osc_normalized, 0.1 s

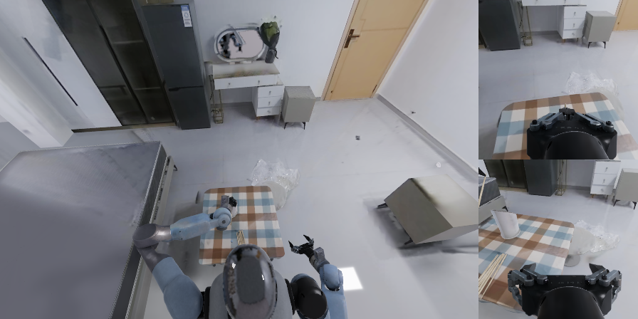R 301 -332 250, 79 21 -58, 26 -97 -1, 103. L 566 43 340, 74 -18 -65, -22 -98 2, 2. Camera -46 17 1412, 66 -3 -75, -8 -100 -3

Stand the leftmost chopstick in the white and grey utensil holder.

[0.000, 0.000, 0.000, 0.000, 0.000, 0.000, -1.00, 0.113, -0.014, 0.095, 0.002, -0.112, -0.038, 1.00]
